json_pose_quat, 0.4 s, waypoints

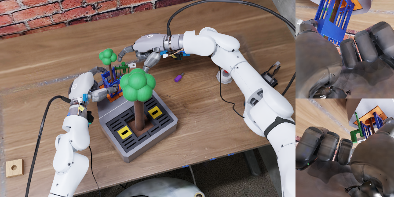R 643 -45 140, -20 46 -87, -91 -40 -1, 92, tips -72 -114 230, -71 -223 230, -26 -148 133, -5 -150 127, 11 -158 120. L 613 47 147, 22 -64 -74, 95 32 0, 50, tips -79 139 218, -78 201 218, -34 149 119, -15 153 120, 4 157 115. Camera 37 86 1112, 44 -13 -89, -29 -96 0
{"right": {"position": [0.643, -0.045, 0.140], "rotation": [0.144, -0.810, 0.527, 0.215], "gripper": 0.092, "thumb": [-0.072, -0.114, 0.230], "index": [-0.071, -0.223, 0.230], "middle": [-0.026, -0.148, 0.133], "ring": [-0.005, -0.150, 0.127], "little": [0.011, -0.158, 0.120]}, "left": {"position": [0.613, 0.047, 0.147], "rotation": [0.294, 0.542, 0.759, -0.209], "gripper": 0.050, "thumb": [-0.079, 0.139, 0.218], "index": [-0.078, 0.201, 0.218], "middle": [-0.034, 0.149, 0.119], "ring": [-0.015, 0.153, 0.120], "little": [0.004, 0.157, 0.115]}}

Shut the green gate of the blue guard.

{"right": {"position": [0.623, -0.047, 0.132], "rotation": [0.158, -0.766, 0.587, 0.206], "gripper": 0.094, "thumb": [-0.072, -0.115, 0.230], "index": [-0.071, -0.222, 0.230]}, "left": {"gripper": 0.004, "thumb": [-0.079, 0.138, 0.218]}}
